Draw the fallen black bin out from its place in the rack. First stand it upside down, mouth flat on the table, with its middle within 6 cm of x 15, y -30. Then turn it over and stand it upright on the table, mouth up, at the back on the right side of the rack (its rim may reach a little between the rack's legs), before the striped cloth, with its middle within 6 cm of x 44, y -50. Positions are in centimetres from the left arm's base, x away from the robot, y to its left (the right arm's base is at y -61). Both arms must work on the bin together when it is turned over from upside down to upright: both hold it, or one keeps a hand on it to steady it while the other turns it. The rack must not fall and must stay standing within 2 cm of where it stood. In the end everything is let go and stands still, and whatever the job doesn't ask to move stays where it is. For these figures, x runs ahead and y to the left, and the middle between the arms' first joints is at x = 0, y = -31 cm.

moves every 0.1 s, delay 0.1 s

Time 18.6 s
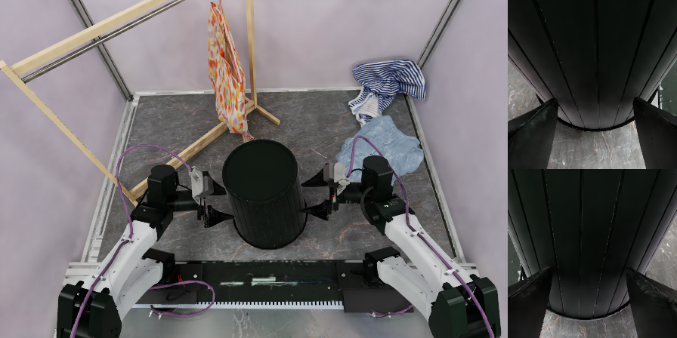C560 R522693341402517512511495599071 L475699341597521516516499401071

R494501484502490502500 L514475487511514492500
R494501484502489503500 L514476487510514492500
R493501483501489503500 L514477487509514492500
R493501483501489503500 L514478486509514493500
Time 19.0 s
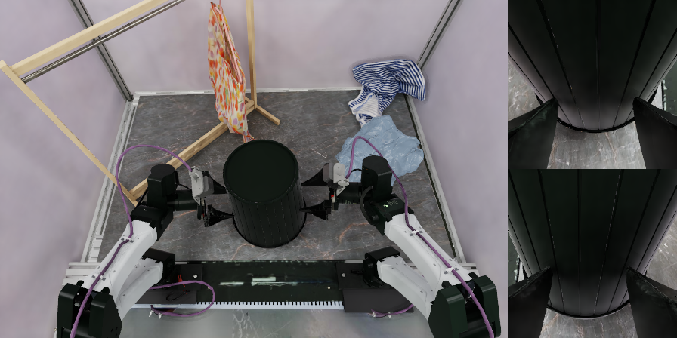C560 R522694341402517512511494599071 L475699341596521516516500401071

R494500483501489503500 L514477486509514492500
R494503481501490502500 L514478484509514492500
R495507479500490501500 L515480482508514491500
R496514478500490501500 L515486481508514491500
R497519476499490500500 L515493480507513491500
R497522477498490501500 L514498480505513492500
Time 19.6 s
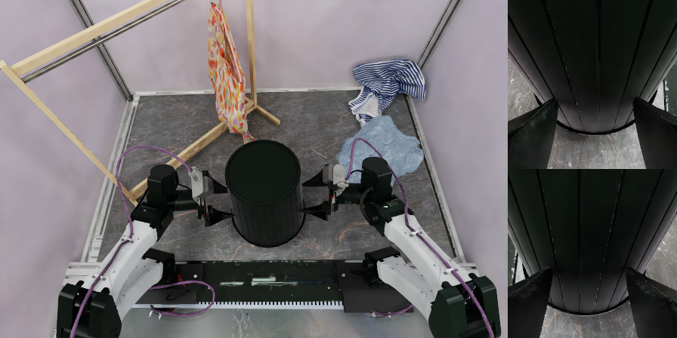C560 R523696341402518513512493599071 L475699341597520516516502401071

R496520480499490501500 L513500483505512493500
R497516483499492502500 L511500486504510494500
R497513486500492502500 L509502488504509495500
R498510488499494502500 L506505490501506496500
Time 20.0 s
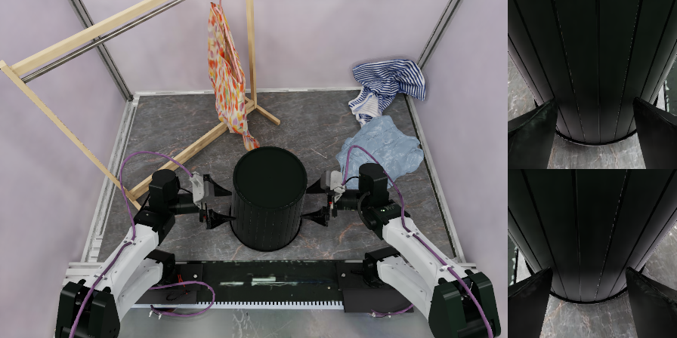C560 R523704339403521514513497599071 L476701340597517515515504401071

R500510491499496501500 L503510492498504498500
R502509492498495502513 L500509493497504498514
R504508493497494503513 L497509494497505497514
R505507495497493504510 L493510496496506497511
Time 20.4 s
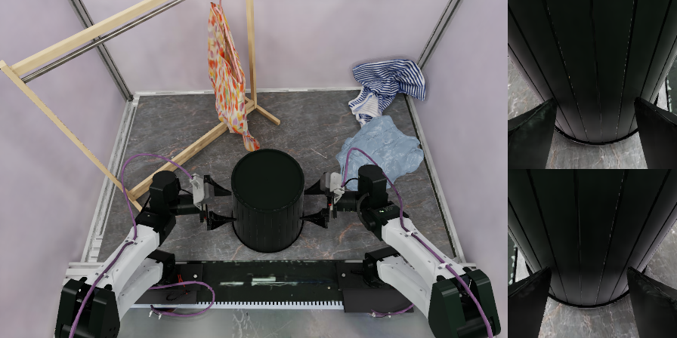C560 R523705339403521512512498599083 L476702340598516514513504401084

R506504497498493505500 L491510497497506497500
R505502497499493506500 L492509496497507497500
R504498497501493506500 L495506494497507497500
R504495497502494506500 L496503494498507496500
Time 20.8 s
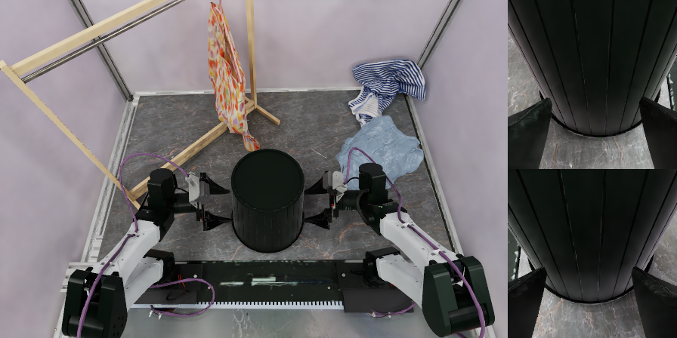C560 R525707340402520509510502599083 L473705342598515513513502401084

R504495498502494506500 L495501495498507496500
R504494499502494506500 L494501496498507496500
R503494498501494505500 L497500494498506496500
R501493497502495504500 L500500491497506497500
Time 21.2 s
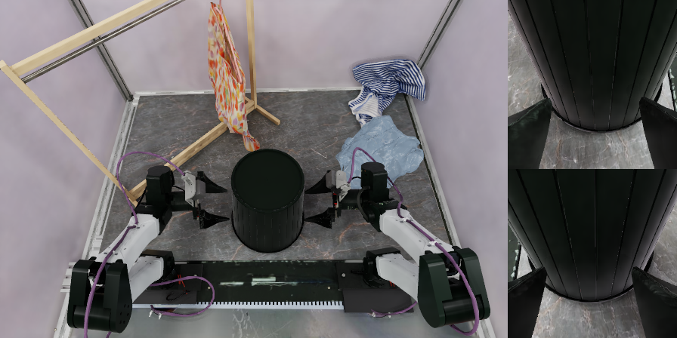C560 R527708341402517508508503600083 L471706344598514511511502401084

R500493495501495504500 L502500489497505497500
R500495494500496503500 L502499490497505497500
R500495494500496503500 L502498491497504497500
R500495495500497503500 L502498492497504497500
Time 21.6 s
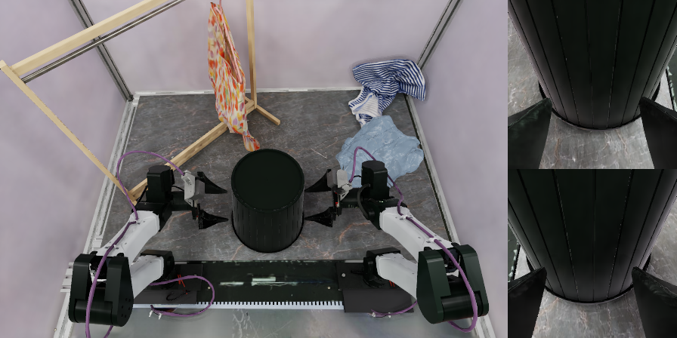C560 R527707341401516506507501600083 L470706343599514509509501400084

R500496495499497503500 L502498492497503497500
R500496495499497503500 L502498493497503497500
R500496495499497503500 L502498493497503497500
R501496495499497503500 L502498493497503497500
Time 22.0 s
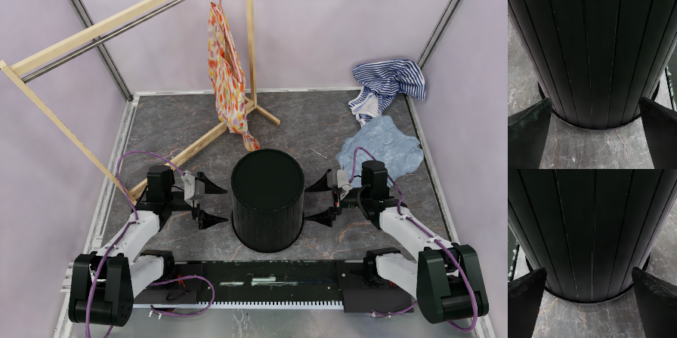C560 R527707341401515506507500600083 L470706343599514509509502400084

R501496494499497503500 L502498493497503497500
R501496494499497503500 L502498493497503497500
R500496494498497503500 L502499494497503498500
R500496494498497503500 L501500495498502498500
R500496494499497503500 L501501496
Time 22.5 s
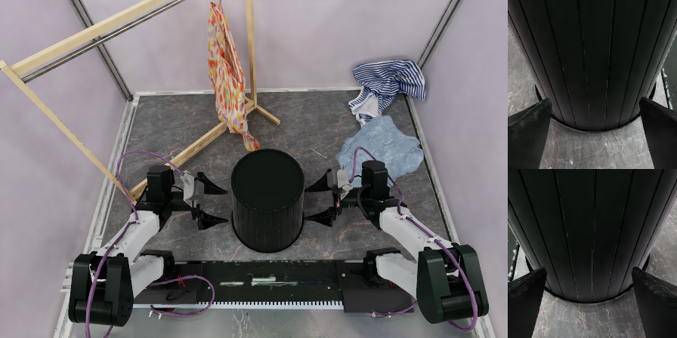C560 R527707341401515506506500600083 L471706342599512507507501400084

R500496494499497503500 L501501497
R500496494499497503500 L500502498
R501497494498497503500 L500503497
R501497494498497503500 L500503497
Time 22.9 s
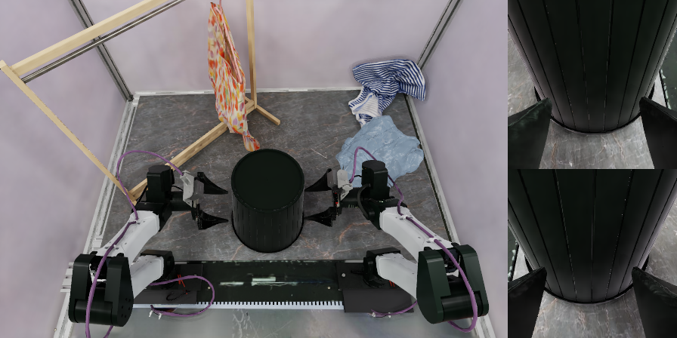C560 R527707341401515506506500600083 L471705342599512506506501400084

R501497494498497503500 L500503497
R500497494498497502500 L500503497
R500497494498497502500 L500503498
R500498495498497502500 L500503498
R500497496499497502500 L500503498
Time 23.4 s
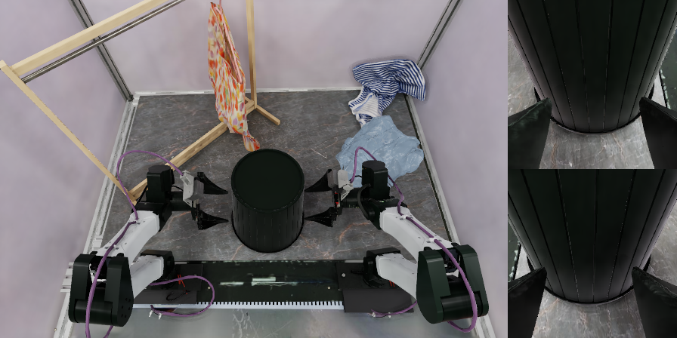C560 R527707341401515506506501600083 L471705342599512506506500400084

R500497496499498502500 L500503498
R501497497 L500503498
R501497497 L500503498
R501497497 L500503498
R500497496 L500503498
R500497496 L500503498
R500497496 L500503498
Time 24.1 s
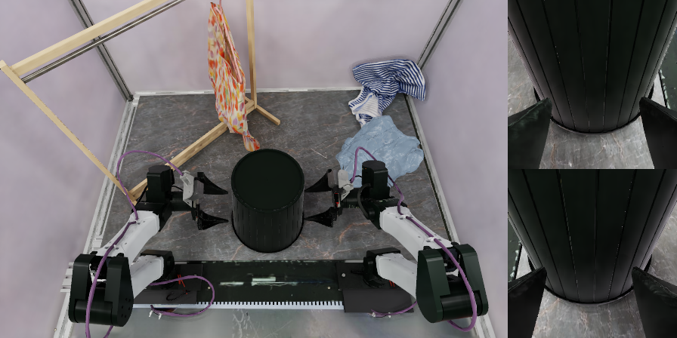C560 R527707341401514505505501600083 L471705342599512506506500400084

R500497496 L500502499
R500497496
R500497496
R500497497
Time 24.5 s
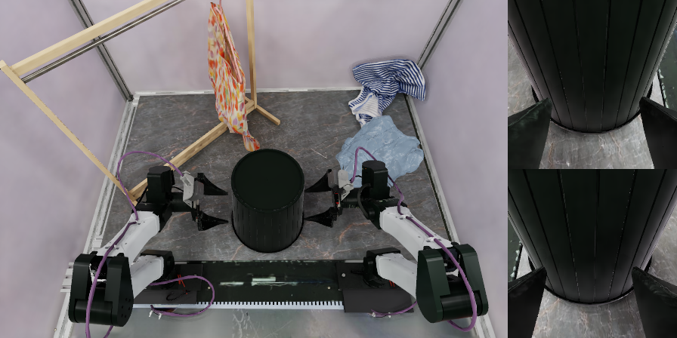C560 R527706340401514505505501600083 L471706341599512506506499400084

R500498498
hold
hold
hold
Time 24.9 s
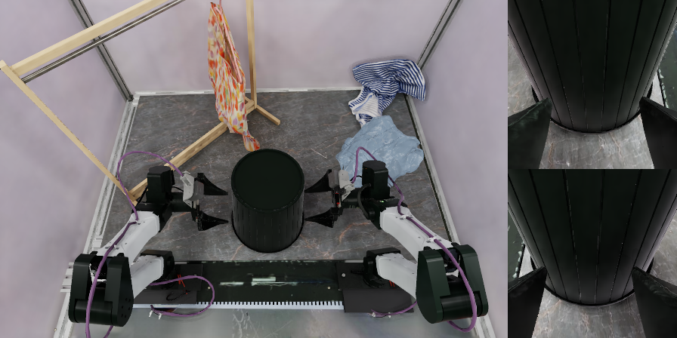C560 R527706340401513504504501600083 L471706341599512506506500400084

R497500501 L506500501
R494500503 L511500503
R490500503 L514500504
R488502503 L515498507
R487503500499500499500 L513496508502498501500
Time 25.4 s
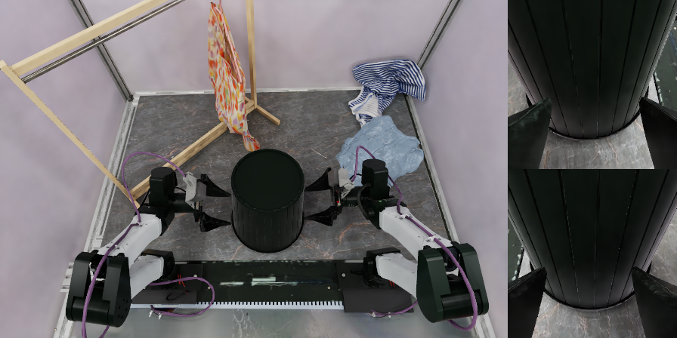C560 R525704341401511502502500600083 L474706340599510503503499400084

R488505499499500499500 L512496507503498501500
R491504497499499500500 L509494504503500500500
R492502491500496501500 L509493497504503499500
R492499487501494502493 L508490493504506498493
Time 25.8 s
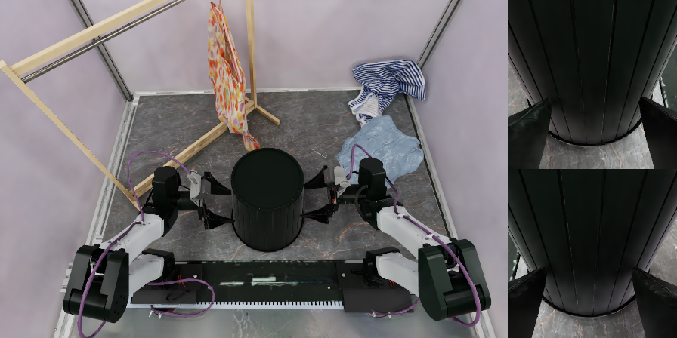C560 R523704342401512504504499600083 L476706342599511505506498400084

R492496485502492502493 L508487491505507498493
R492494484502492502488 L508485490506507498488
R492493485502492502491 L508484488506508497492
R493494486502492502493 L508484489505509497494
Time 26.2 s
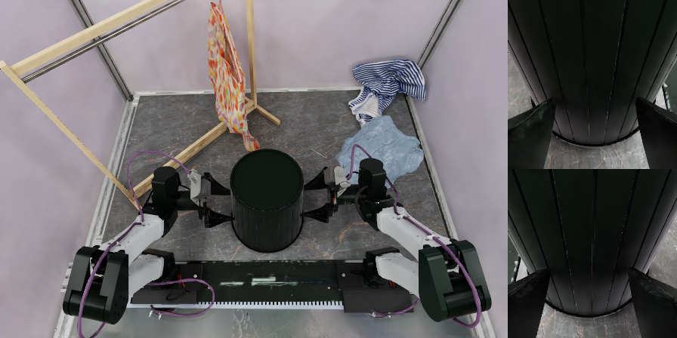C560 R523703341401511504504499600075 L475705342599511507507499400074

R492495487502493502495 L509485490505509497500
R492496488502493502495 L509486490505509497500
R492496488503493502500 L509486491506509497500
R492496488503493502506 L509486491506509497500
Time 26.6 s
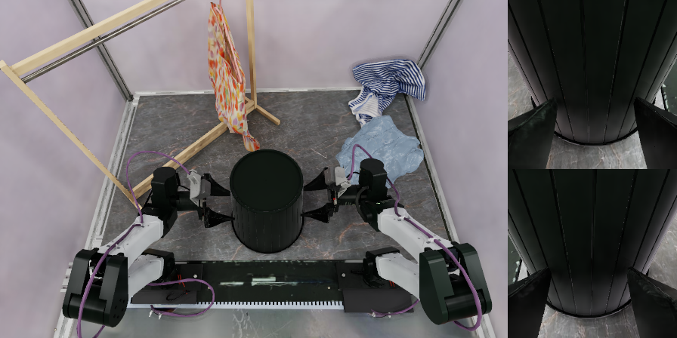C560 R523702341401511504504499600074 L475705342599511507507498400073

R492496488503493502500 L509485491506509497500
R492496488503493502500 L509486491506509497500
R492496488503493502500 L509486491506509497500
R492491488501493502500 L509480491504508497500
R493486488499493502500 L509475491502508497500
R493476488494493501500 L509465490498508497500
R493467489490493501500 L509455491494508497500
R494461488484494501500 L509449491488508497500
R495461486478494501500 L509447490483508497500
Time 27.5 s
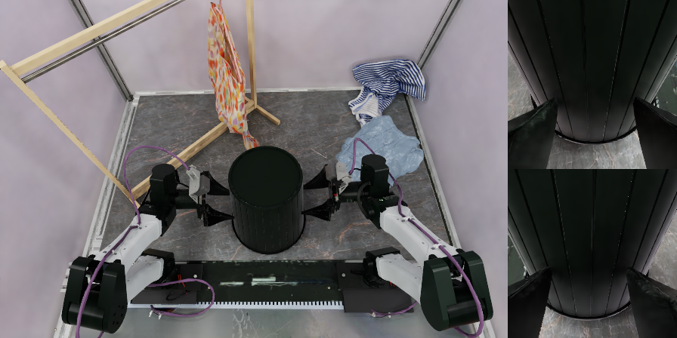C560 R523695341401511503504505600073 L476699342599512506507491401072

R495466483473494501500 L509453487478507497500
R495470481470495501500 L508457486475507497500
R494476480469495502500 L508463486473506497500
R494479481469496502500 L508465487473505497500
